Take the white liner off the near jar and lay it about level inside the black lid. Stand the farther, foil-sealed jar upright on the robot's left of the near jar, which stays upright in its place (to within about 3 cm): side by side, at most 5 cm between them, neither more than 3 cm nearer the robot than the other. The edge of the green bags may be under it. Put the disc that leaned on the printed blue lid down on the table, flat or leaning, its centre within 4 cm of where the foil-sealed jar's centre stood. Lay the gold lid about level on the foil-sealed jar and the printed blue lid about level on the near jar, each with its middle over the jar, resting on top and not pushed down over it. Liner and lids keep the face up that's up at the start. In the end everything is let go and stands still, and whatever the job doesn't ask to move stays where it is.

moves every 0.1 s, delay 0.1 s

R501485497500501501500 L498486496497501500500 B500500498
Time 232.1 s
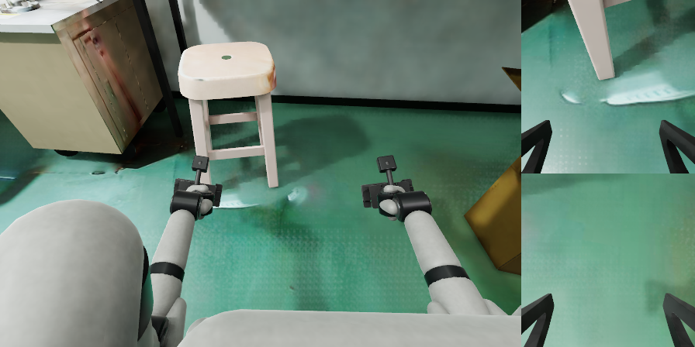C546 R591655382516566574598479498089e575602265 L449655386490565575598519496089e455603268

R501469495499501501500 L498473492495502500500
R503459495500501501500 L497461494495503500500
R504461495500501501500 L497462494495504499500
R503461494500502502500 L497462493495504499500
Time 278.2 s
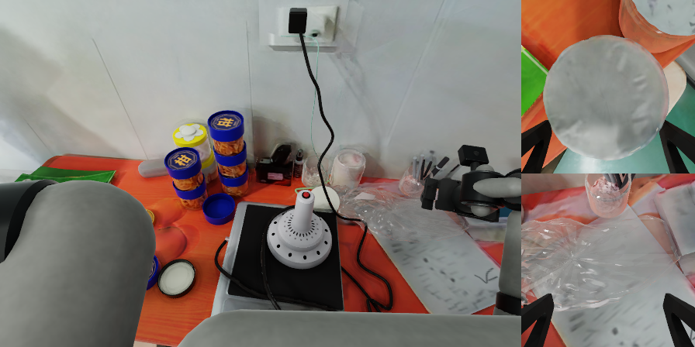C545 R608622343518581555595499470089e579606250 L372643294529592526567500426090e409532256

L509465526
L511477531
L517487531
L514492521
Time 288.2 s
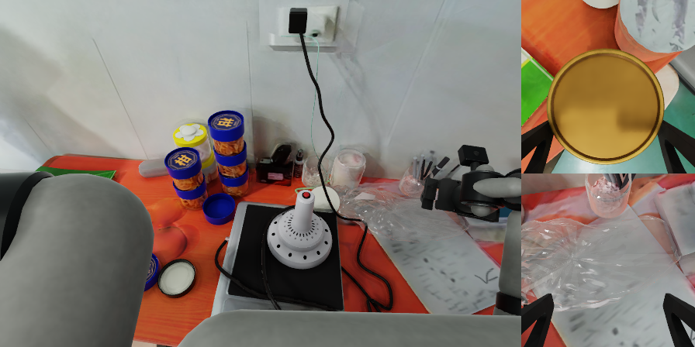C545 R608622343518581555595499470089e579606250 L374638295529592525567499426086e410527255

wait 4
L500499501500500500514
L500499500500500500505
hold
hold
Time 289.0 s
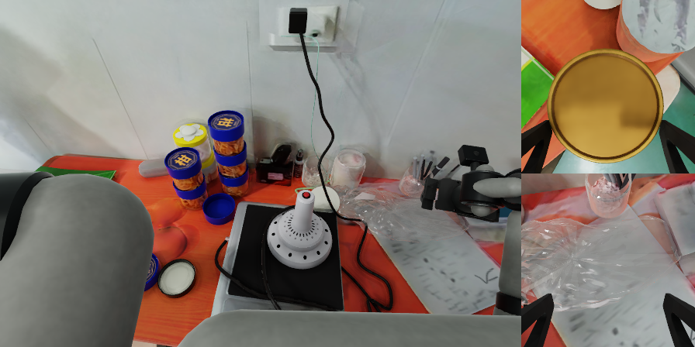C545 R608622343518581555595499470089e579606250 L374638296529592526567499426089e410527255

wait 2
L496492495
L492486492
L502478502
L517474512
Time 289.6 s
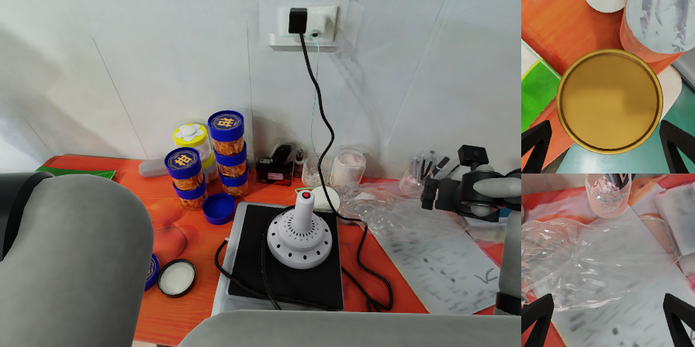C545 R608622343518581555595499470089e579606250 L372635295528592527568501426090e410525255

L532483527498503498500
L534497529495505498500
L534504525493505498500
L539507525492506497500
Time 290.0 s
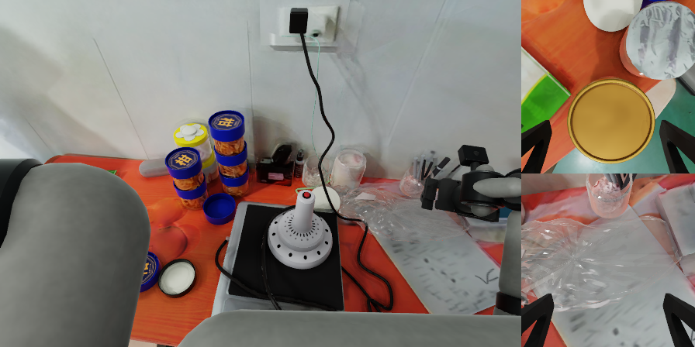C545 R608622343518581555595499470089e579606250 L379630302527594522568497426090e411518254

L537508526491507498500
L537509526491507498500
L538509526491507497500
L538509525491507497500
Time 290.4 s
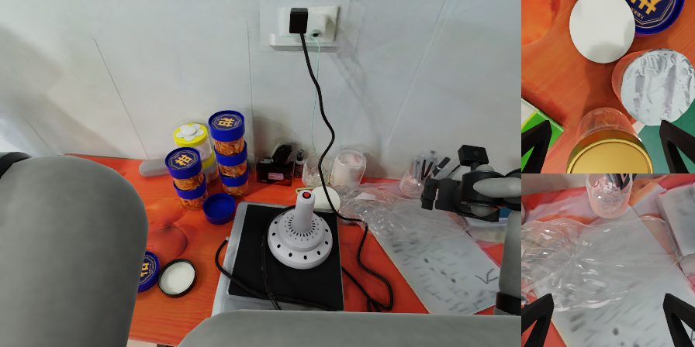C545 R608622343518581555595499470089e579606250 L390633311528596508564488424090e411521255

L538509526491507498500
L538510525491507498500
L536510524491507498500
L533509521492507498500
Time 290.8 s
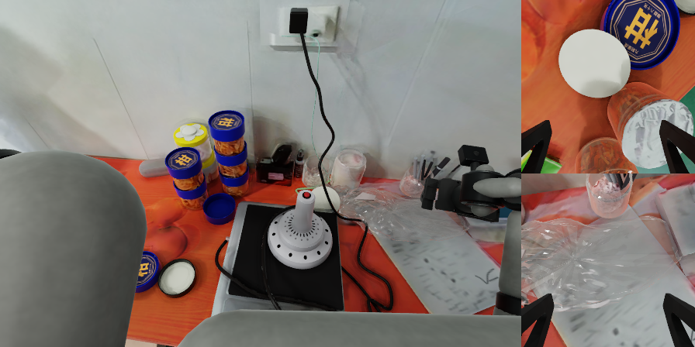C545 R608622343518581555595499470089e579606250 L400638320528596494559478423090e410528260

L526506516495505498500
L517507511496504499500
L510509507496504500500
L507509507497502500500
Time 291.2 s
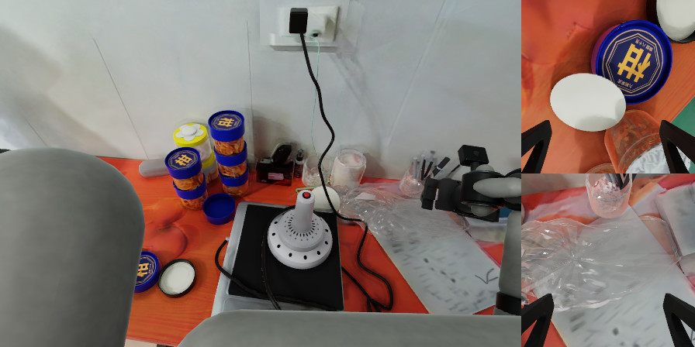C545 R608622343518581555595499470089e579606250 L409641325528595486554472421090e410536264

L504508503497501501500
L503506503497502501500
L502505503497502500500
L502505503
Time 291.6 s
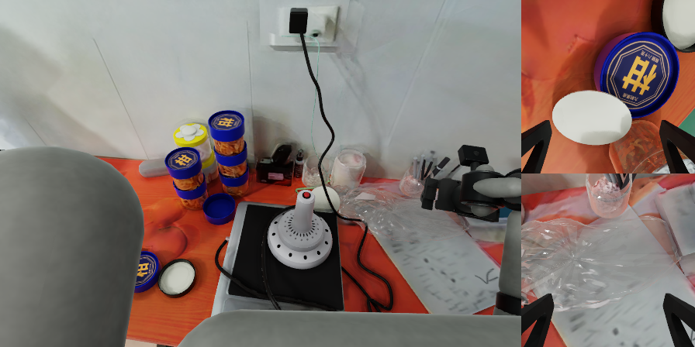C545 R608622343518581555595499470089e579606250 L411645327528594482552470420090e411541267

L502505501497501501500
L502506500496501501500
L501503501
hold
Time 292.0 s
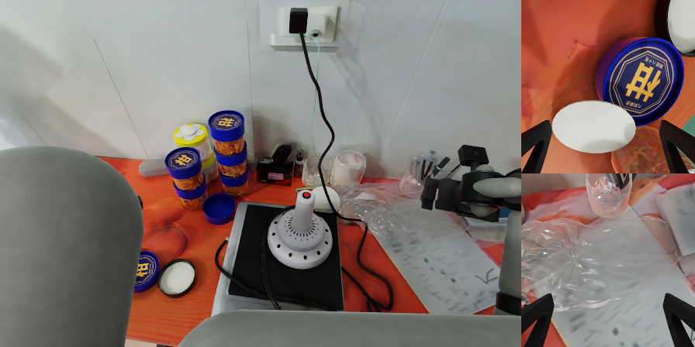C545 R608622343518581555595499470089e579606250 L412647328527594479552467421090e412544269

L498498500
L498498499
L498497499
L498498499
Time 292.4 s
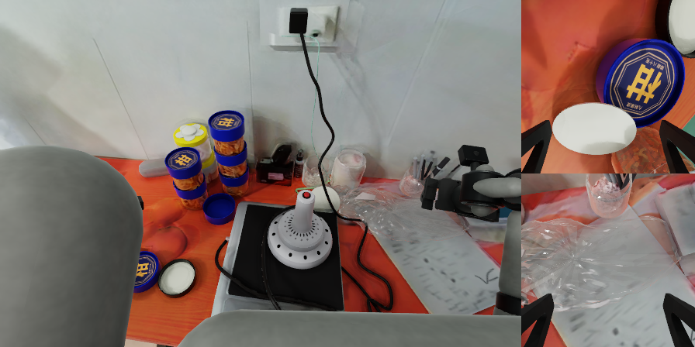C545 R608622343518581555595499470089e579606250 L412647328527594479552467421090e412545269

hold
hold
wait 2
L500506501
L500512501
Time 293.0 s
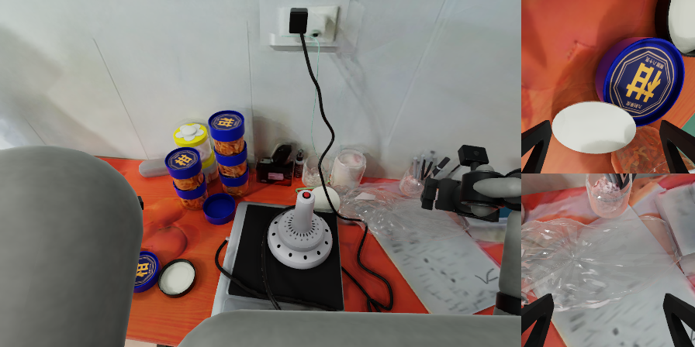C545 R608622343518581555595499470089e579606250 L412647328527594478552467421090e412545269

L501513501
L503513498
L501509499
L500508500
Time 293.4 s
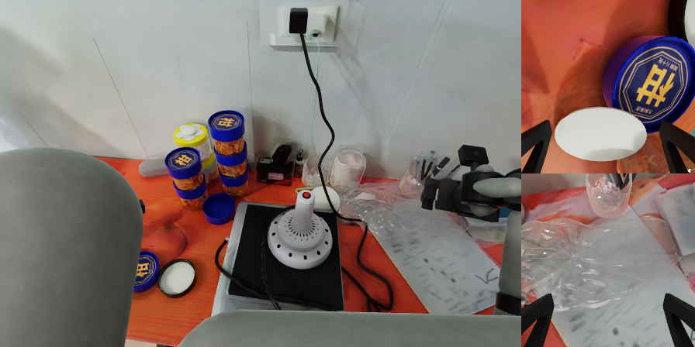C545 R608622343518581555595499470089e579606250 L412652328527594478552467421090e413548270

L500507499
L499506498
L497506497
L496505497
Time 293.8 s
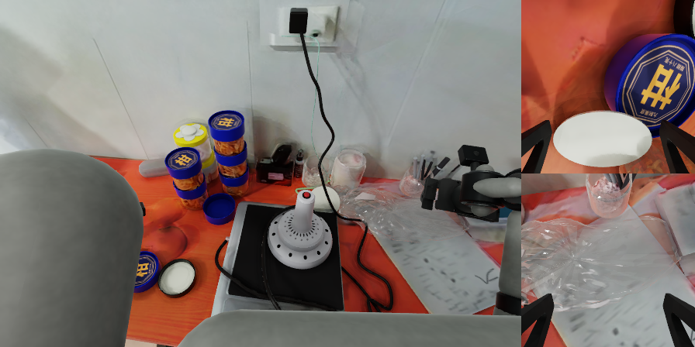C545 R608622343518581555595499470089e579606250 L411654328527594478552467421090e413550270

L499503498
hold
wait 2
L500501501501500500495
L500501501501500500495
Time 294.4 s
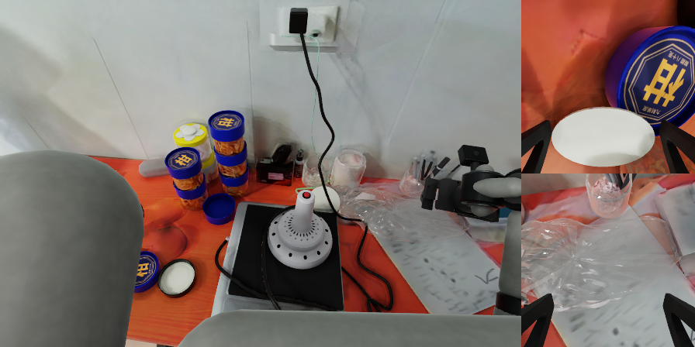C545 R608622343518581555595499470089e579606250 L410654327527594478552466421089e413550270

L500500501501500500492
L500499501501500500492
L500499501501500500492
L501500500500500500495
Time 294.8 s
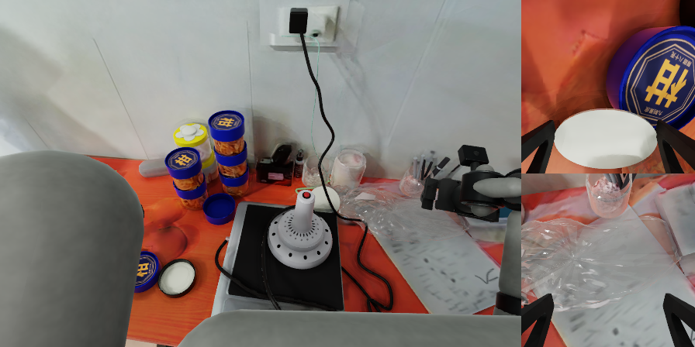C545 R608622343518581555595499470089e579606250 L410655327527594479552467421083e413550270

L500500499500500500495
L497490507500500500506
L493481515
L485478519502505506500
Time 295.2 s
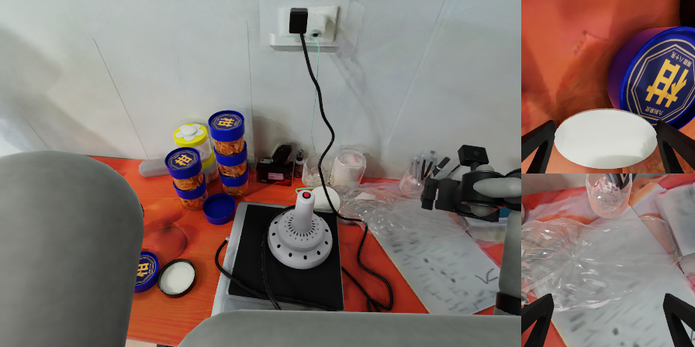C545 R608622343518581555595499470089e579606250 L410654328527594478552467421083e413550270

L479479521504510512500
L478491519505512514500
L478501519505512514500
L481508520505512513500
